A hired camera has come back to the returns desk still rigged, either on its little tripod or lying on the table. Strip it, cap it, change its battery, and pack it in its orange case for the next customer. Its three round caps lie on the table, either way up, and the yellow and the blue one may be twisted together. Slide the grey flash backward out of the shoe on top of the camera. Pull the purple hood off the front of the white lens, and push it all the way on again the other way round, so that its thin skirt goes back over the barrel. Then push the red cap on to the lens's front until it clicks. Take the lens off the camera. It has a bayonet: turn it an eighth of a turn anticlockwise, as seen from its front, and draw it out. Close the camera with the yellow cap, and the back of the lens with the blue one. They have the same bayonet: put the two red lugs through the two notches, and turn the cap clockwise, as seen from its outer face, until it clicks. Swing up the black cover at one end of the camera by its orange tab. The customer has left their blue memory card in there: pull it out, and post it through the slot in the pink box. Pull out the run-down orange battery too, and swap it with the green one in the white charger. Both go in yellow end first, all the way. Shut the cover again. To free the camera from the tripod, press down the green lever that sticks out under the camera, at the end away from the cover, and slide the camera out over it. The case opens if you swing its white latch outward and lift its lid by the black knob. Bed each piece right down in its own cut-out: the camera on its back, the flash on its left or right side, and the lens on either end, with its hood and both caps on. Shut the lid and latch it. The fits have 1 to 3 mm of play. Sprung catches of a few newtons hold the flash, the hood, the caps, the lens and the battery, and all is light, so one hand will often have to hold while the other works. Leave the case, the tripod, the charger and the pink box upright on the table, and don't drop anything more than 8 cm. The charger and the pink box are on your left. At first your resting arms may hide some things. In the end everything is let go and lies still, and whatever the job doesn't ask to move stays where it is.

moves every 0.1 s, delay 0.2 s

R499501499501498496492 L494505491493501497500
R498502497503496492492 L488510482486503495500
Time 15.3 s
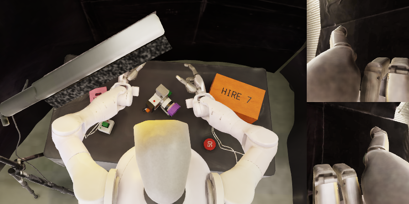C570 R533777391412493547459458419095e604736291 L483764403583482553454533583095e414732301

R497502496503494489474 L480516468475505492500
R497503495503493487477 L475520456466506489500
R495504494503492486470 L476520450463505489495e460480462
R493506494503492486477 L482519447463505489495e468481463
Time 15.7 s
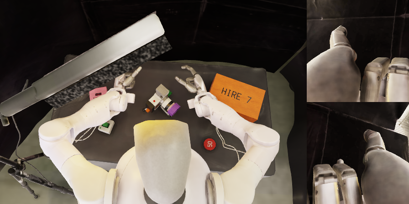C570 R532778389409504541460466415067e605734292 L477769392585489552464561571095e404727294

R492507494502491486468e501494503 L490518443464504489494
R491508493502490485477e500493504 L497514441464503489500
R488513490502487481484 L509511440466503490493
R484517488502484478492 L517509441469502492494
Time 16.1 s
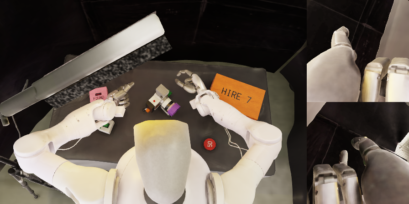C570 R529781386407523529466478408018e605729294 L472777367588503548483595527087e391719280

R482523485503480474495 L528508446475500493493
R479528482504477470500 L537506451480499494495
R483522486504483477500 L547507464488497495500
R488516490503488485500 L555507476496494496500
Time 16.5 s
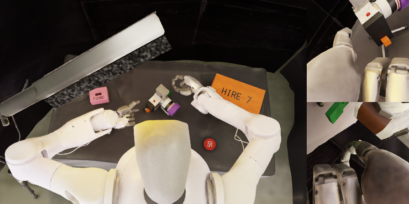C570 R522791380417556506487491401000e602723299 L482781342589511543496599484076e388717275

R495509495501494492500 L555511496507493498500
L552515516516492500500
L536512518515494500500
L521508515511496500500
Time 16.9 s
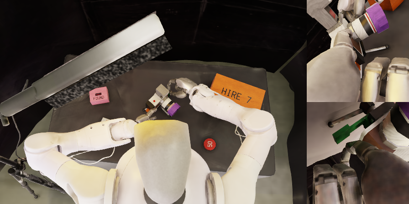C570 R518797376430571497501496400000e598719304 L504785338585506552501599486075e396728284

L509505509506498500500
L504501501
hold
hold
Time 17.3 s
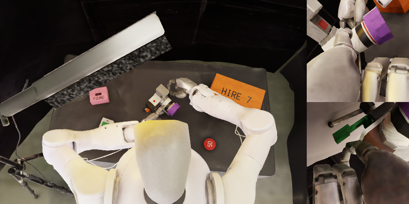C570 R518797376430571497501496400000e598719304 L512789343582499557501600500075e405738290

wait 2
R499502498 L504499504500499501500
R498505497 L507499507501498502500
R498507498 L513499511
R498507498500499500500 L517499513501499501500
R499504498 L514499510
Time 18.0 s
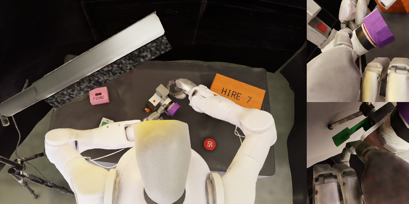C570 R518798375430571496501496400000e598720304 L514788345581500558500600501075e408739291

L509499506
L504500503500500500469
L501500501500500500469
L500500500500500500491
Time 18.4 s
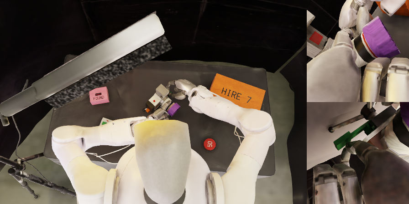C570 R518799375430571496502496400000e597721304 L519788349581500559499600502065e413741294

L501500500500500500492
L501500500500500500492
hold
R500502500
R500504500
R500504500
R500504500
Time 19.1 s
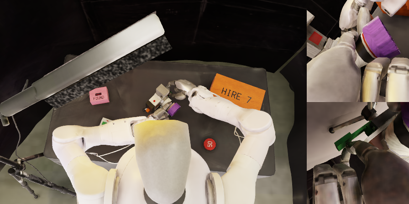C570 R518800375430571496502496400000e597721304 L520788349581500559499600502054e413741294

R500505501
R500505501
R499503500
hold
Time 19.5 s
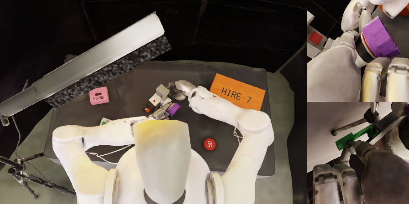C570 R518802375430571496502496400000e596722304 L520788349581500559499600502053e413741294

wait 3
R500501500
R501502500500500498500
R501502500
R500502500
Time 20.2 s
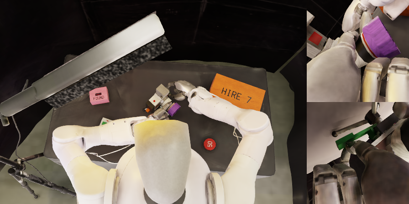C570 R518803375430572496502496400000e595723304 L520788349581500559499600502053e413741294

R500503500500500498500
R500503500
R500503501500500498500
R500503500
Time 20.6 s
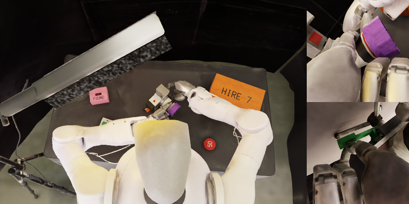C570 R518804375432573496501496400000e595723305 L520788349581500559499600502053e413741294

R500503500500500498500
R500503500500500497500
R499503500
R499503499500499498500
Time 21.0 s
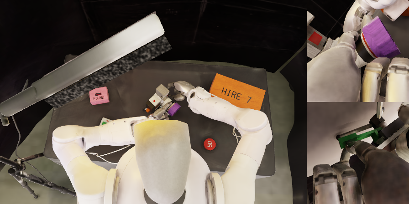C570 R518805375434575496501496400000e594722305 L520788349581500559499600502053e413741294

R500503499
R500502500500500498500
R499503499
R499503499501500498500
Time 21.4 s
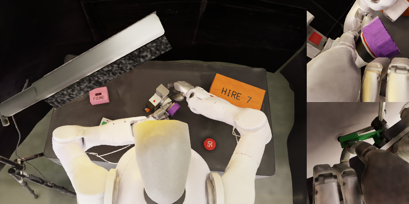C570 R518806375436577496501496400000e593722305 L520788349581500559499600502053e413741294

R500503500
R500502500500500498500
R499502499
hold
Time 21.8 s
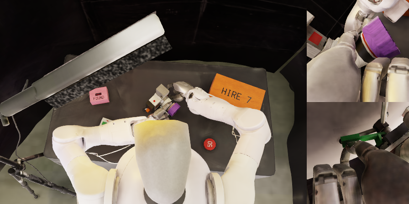C570 R518808375439579497501496400000e593722306 L520788349581500559499600502053e413741294

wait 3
L500499500
L499499500501500501490
L499498500502500502490
L500497500503500503490
